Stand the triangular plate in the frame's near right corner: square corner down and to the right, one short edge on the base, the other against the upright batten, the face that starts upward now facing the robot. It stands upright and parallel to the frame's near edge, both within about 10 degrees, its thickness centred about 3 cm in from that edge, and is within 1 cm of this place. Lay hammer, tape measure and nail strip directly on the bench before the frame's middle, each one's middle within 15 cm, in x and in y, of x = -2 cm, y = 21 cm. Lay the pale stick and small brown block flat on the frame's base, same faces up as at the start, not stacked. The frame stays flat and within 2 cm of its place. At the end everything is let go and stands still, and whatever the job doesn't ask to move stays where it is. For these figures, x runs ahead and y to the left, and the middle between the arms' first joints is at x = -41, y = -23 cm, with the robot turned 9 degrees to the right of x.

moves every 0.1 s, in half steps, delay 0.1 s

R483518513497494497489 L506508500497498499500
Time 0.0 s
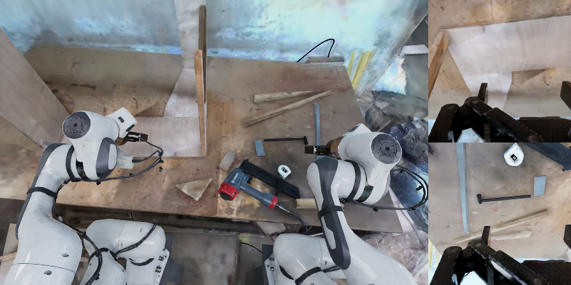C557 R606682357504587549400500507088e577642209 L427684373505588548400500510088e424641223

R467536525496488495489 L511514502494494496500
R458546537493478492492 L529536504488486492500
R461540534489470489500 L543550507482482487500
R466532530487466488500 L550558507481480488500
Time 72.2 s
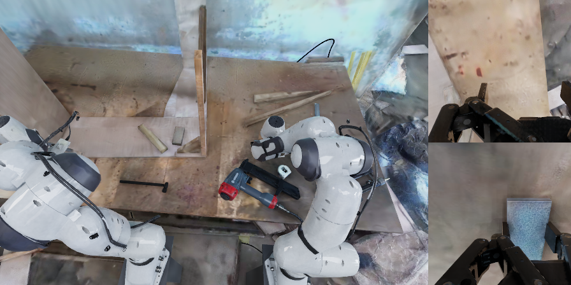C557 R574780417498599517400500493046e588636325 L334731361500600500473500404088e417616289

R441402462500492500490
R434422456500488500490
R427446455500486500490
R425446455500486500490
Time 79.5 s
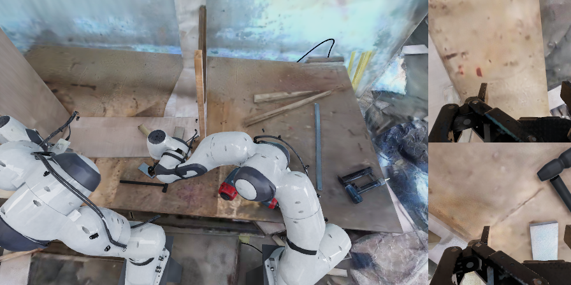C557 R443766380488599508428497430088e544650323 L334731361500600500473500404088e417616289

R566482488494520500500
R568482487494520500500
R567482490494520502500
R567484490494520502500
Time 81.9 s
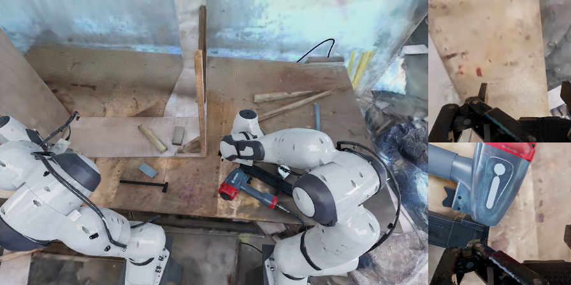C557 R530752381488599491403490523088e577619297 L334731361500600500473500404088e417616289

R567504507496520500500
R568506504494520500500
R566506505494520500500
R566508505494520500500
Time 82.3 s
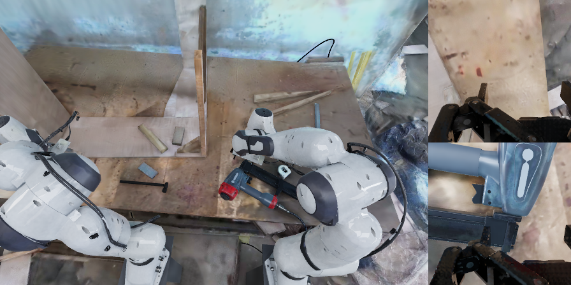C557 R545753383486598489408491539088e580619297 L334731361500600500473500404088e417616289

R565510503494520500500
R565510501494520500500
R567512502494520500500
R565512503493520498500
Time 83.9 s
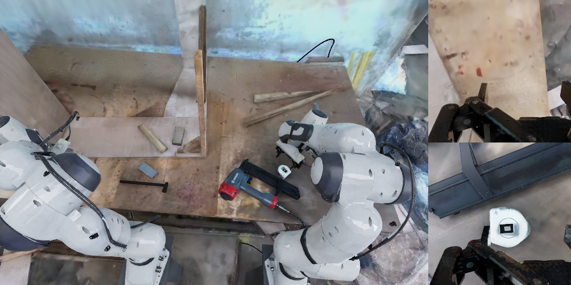C557 R598761384480597484438500578088e593622303 L334731361500600500473500404088e417616289

R513500501
R515500501
R517502500
R515502501
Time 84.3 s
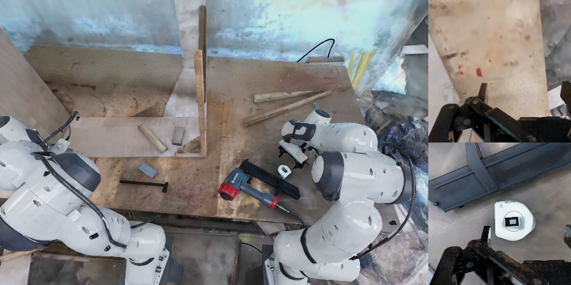C557 R601761384480597484438500578088e593622304 L334731361500600500473500404088e417616289

R513502501
R515500501
R510500503
R503500501
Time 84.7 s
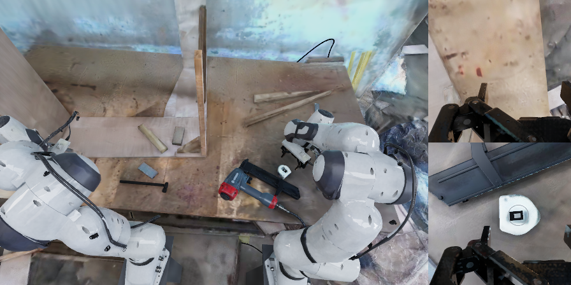C557 R604761384480597484438500578088e594622304 L334731361500600500473500404088e417616289

hold
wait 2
R500510500
R498520501
R496546500500498500500
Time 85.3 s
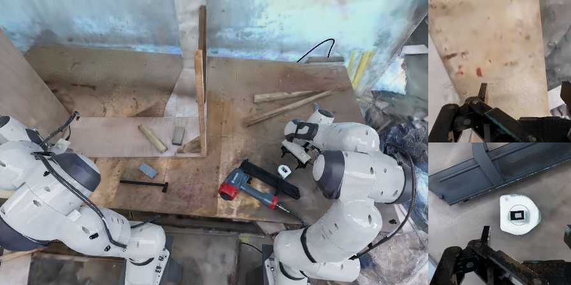C557 R604762384480597483438500578088e594623305 L334731361500600500473500404088e417616289

R493558498
R493546498
R496532500
R496524500
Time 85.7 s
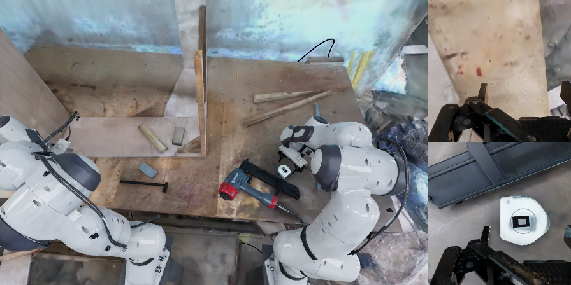C557 R603771383480597483437501578088e596626311 L334731361500600500473500404088e417616289

R495534498
R496530500
R496520501
R498510501
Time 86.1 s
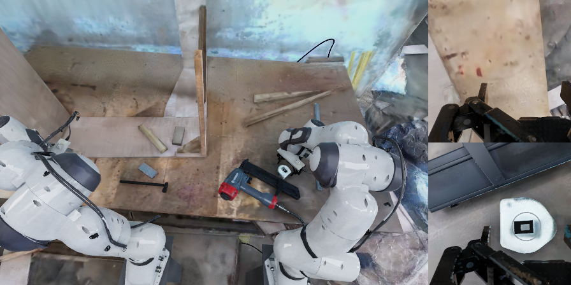C557 R602777383480597483437501578088e596628314 L334731361500600500473500404088e417616289

R497512499
R497514499
R496516501
R496516501
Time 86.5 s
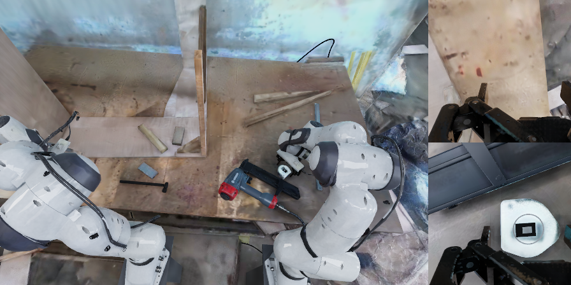C557 R602779382480597483437501578088e597629315 L334731361500600500473500404088e417616289

R496508501
R499502503501498502460
R499500503501498502460
R500500500500500500460
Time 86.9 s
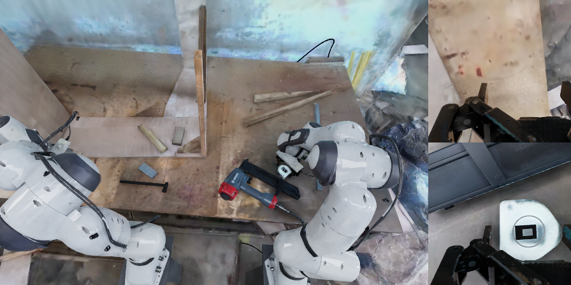C557 R602781382480597483436500577080e597630316 L334731361500600500473500404088e417616289

R500502500500500500460
R498502501500500500460
R498502501500500500460
R498502501500500500460
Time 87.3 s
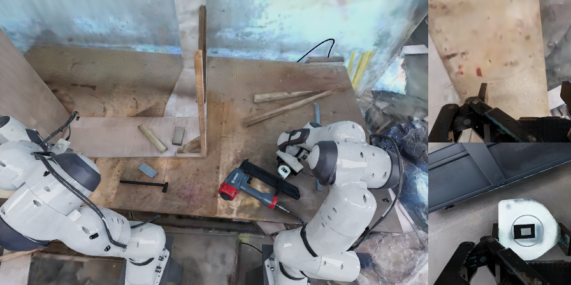C557 R602781382480596483436500577068e597629316 L334731361500600500473500404088e417616289

hold
hold
hold
hold
hold
R500500500
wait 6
R496462501
R492422501
R477388500500496500490
R464388496
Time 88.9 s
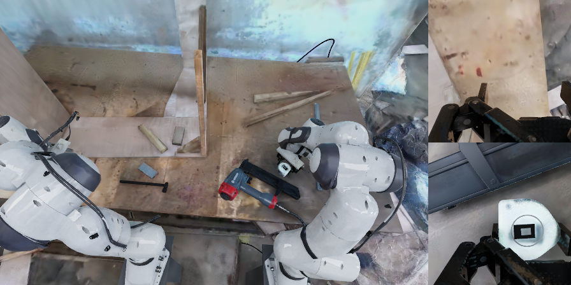C557 R600771383480597484436500577068e595626311 L334731361500600500473500404088e417616289

R440416499498494501490
R428428502498490501490
R426448502499490498490
R434464501499494498490
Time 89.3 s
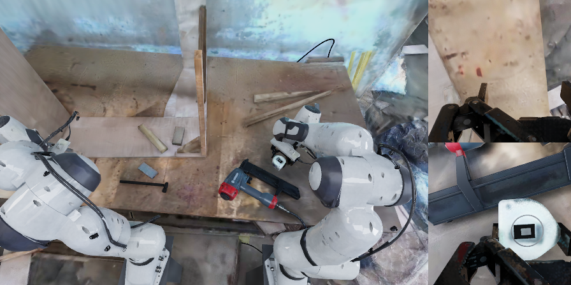C557 R587754384481596482432500573068e590620300 L334731361500600500473500404088e417616289

R440476499500494500490
R437480498500494500490
R431480498500494500490
R430484496498494501490
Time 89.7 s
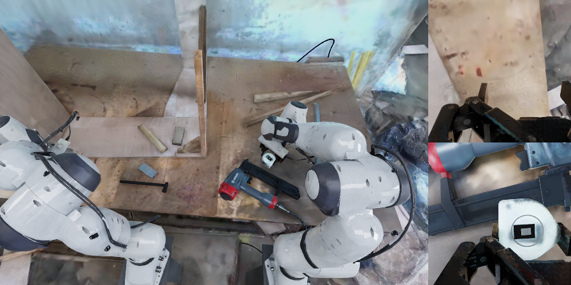C557 R573750384482597481428500569068e586619298 L334731361500600500473500404088e417616289

R433488498499494503490
R435490497501494502490
R432494496500494500490
R431496494500494500490
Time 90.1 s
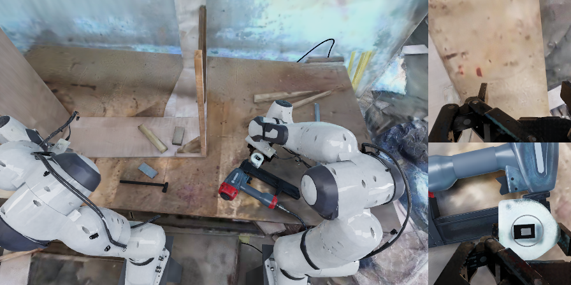C557 R558749384483596480425500566068e583619298 L334731361500600500473500404088e417616289

R431496494500494500490
R433494493500496500490
R432494489500494500490
R433494487500494500490
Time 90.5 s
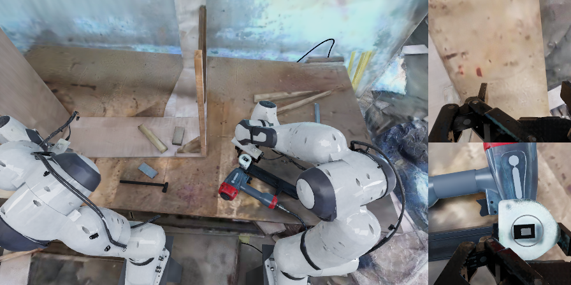C557 R543749382484597479422500562068e580620299 L334731361500600500473500404088e417616289

R433496487500494500490
R433494487500494500490
R434496484500494500490
R436496484500494500490
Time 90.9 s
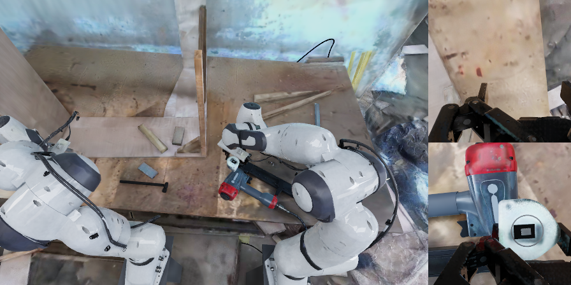C557 R529749379485596478419500558068e577620300 L334731361500600500473500404088e417616289

R435496482500494500490
R435496482500494500490
R437498481500494500490
R438498483500494500490
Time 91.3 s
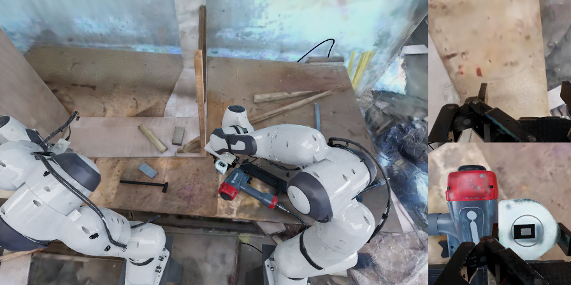C557 R514749374485596478416500554068e574621301 L334731361500600500473500404088e417616289

R438498483502494499490
R435498482502494499490
R437500479499494498490
R437502481499494498490
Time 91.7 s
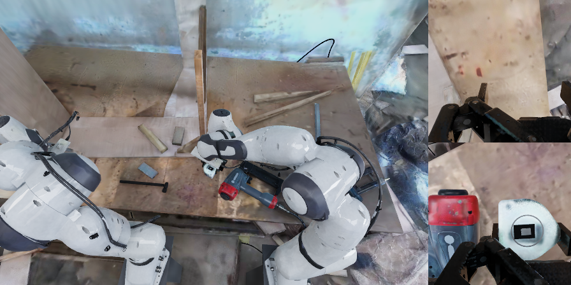C557 R500750369486596477414500550068e570623303 L334731361500600500473500404088e417616289

R439502485500494500490
R436502484500494500490
R436502484500494500490
R436504484501494497490
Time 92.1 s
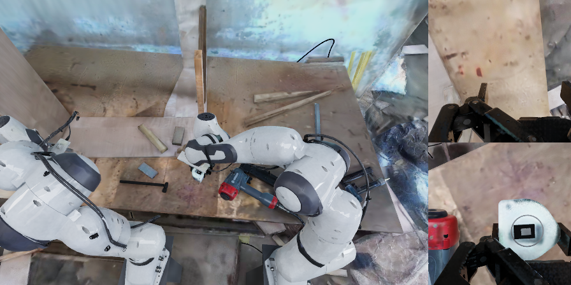C557 R486751365487596476411499546068e565626307 L334731361500600500473500404088e417616289

R437504485501494497490
R435504486499492498490
R437506487500492500490
R438508489500494500490
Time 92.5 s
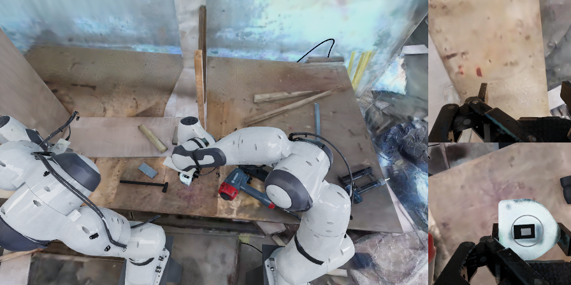C557 R472753361489596476409500541068e560630311 L334731361500600500473500404088e417616289

R436508488502494499490
R433508487501494497490
R436512490499494498490
R437512492499494498490
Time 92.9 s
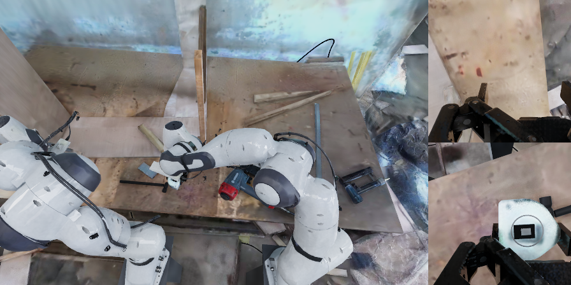C557 R458756358490596476407499537068e553637315 L334731361500600500473500404088e417616289

R440512493499494498490
R436514490501492497490
R437516492501492497490
R438520494501494497490
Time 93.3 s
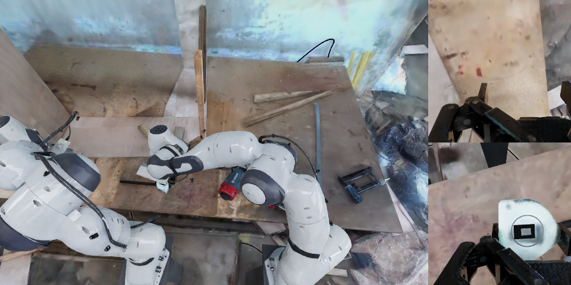C557 R444760355491596475405500533068e544645318 L334731361500600500473500404088e417616289

R440524495502494499490
R442526494502494499490
R442528494499494498490
R450532498
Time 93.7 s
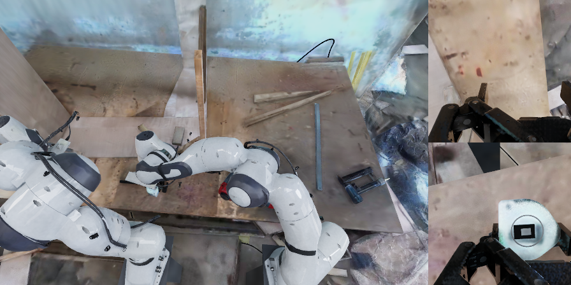C557 R431767352492596475404499529068e535656320 L334731361500600500473500404088e417616289

R462532501
R475528501
R478520500
R483514500
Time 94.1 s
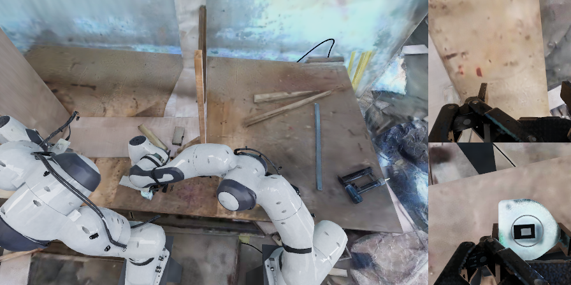C557 R423774351492596474404500528068e529666320 L334731361500600500473500404088e417616289

R490506502
R497504503
R500504504
R499510503
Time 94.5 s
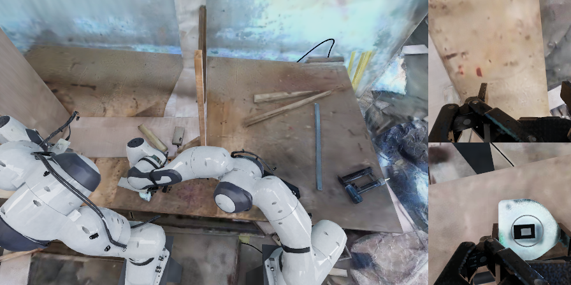C557 R421777351492596474404500528068e527670320 L334731361500600500473500404088e417616289

R496510501
R496508501
R497506503
R500504504
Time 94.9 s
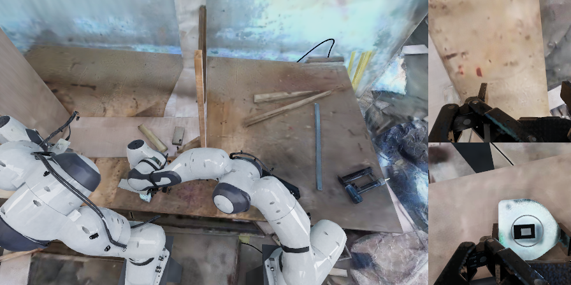C557 R420780351493596474404500528068e526672320 L334731361500600500473500404088e417616289

R501502504
R501502504
R501502504502498499518
R501502504502498499518
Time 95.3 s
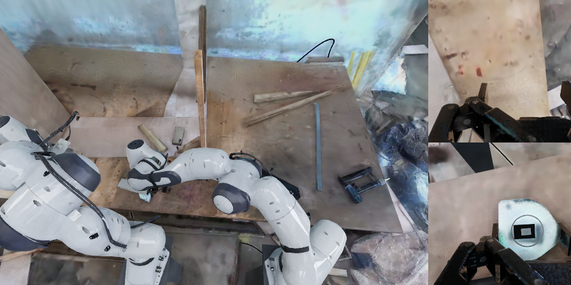C557 R420780351493596474404500528068e526672320 L334731361500600500473500404088e417616289

R501502504502498499518
R501500502502498499512
R500494500
R502496499
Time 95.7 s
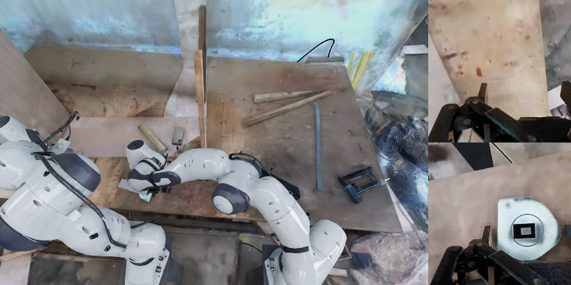C557 R420781351493596474404500527086e526673320 L334731361500600500473500404088e417616289

hold
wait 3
R501488502
R503476503
R513452512
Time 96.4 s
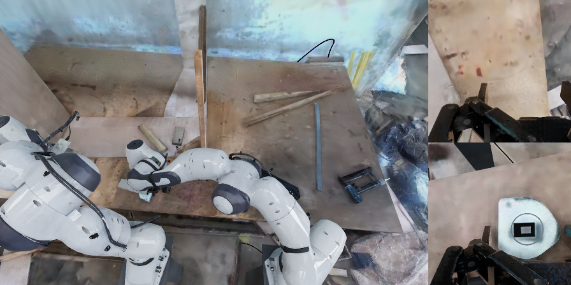C557 R420779352493597475404500527086e526671320 L334731361500600500473500404088e417616289

R523440517
R534440523503488503500
R539448524508476505500
R538464522513470506500
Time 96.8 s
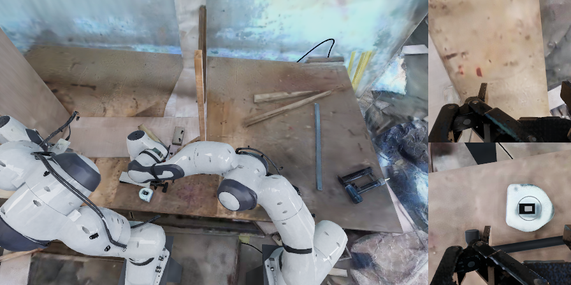C557 R426767356494597476402499520086e530663320 L334731361500600500473500404088e417616289

R533472520515468505500
R530478518515466505500
R530478518515464507500
R534474521515464507500
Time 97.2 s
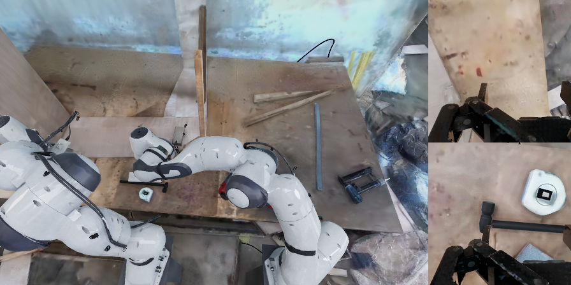C557 R432761361495599485400494495086e536654319 L334731361500600500473500404088e417616289

R534474521514466508500
R531474520514466508500
R529474521515464507500
R530472518515464507500
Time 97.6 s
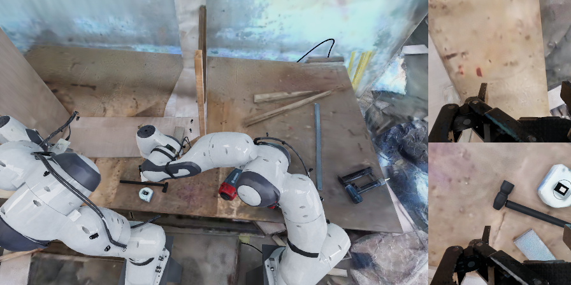C557 R439755366493600494406491468086e543646318 L334731361500600500473500404088e417616289

R528470517515466507500
R531466520515466507500
R534462521515464505500
R528466517508480503500
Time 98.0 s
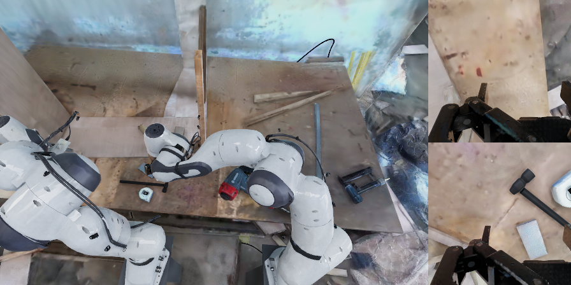C557 R445748370489599503418493443086e550639316 L334731361500600500473500404088e417616289

R519476512
R505492502
hold
hold
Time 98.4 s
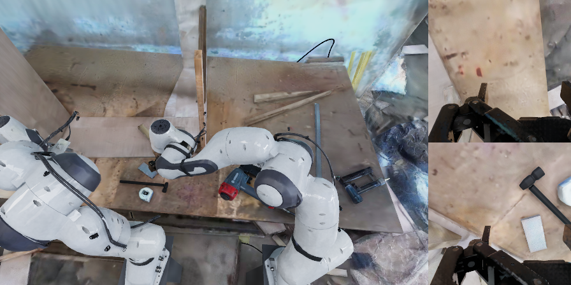C557 R449744372487599505422493438086e553635314 L334731361500600500473500404088e417616289

hold
hold
hold
hold
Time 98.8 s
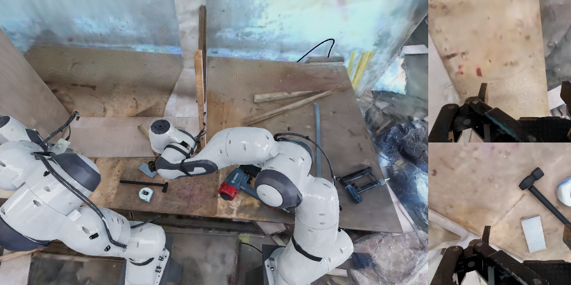C557 R448744372487599505422493438086e553635314 L334731361500600500473500404088e417616289

hold
hold
hold
hold
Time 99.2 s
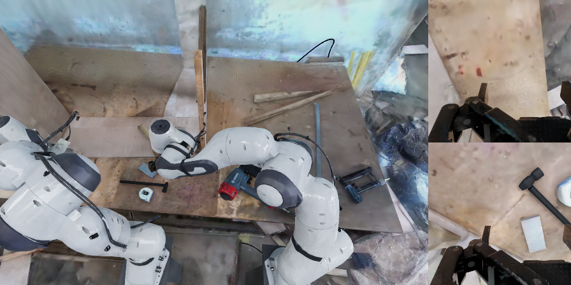C557 R448744372487599505422493438086e553635314 L334731361500600500473500404088e417616289

hold
hold
hold
hold
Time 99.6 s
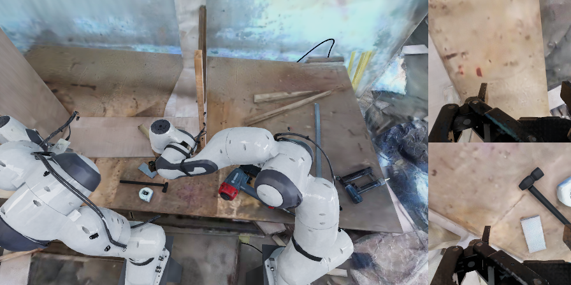C557 R448744372487599505422493438086e553635314 L334731361500600500473500404088e417616289

done
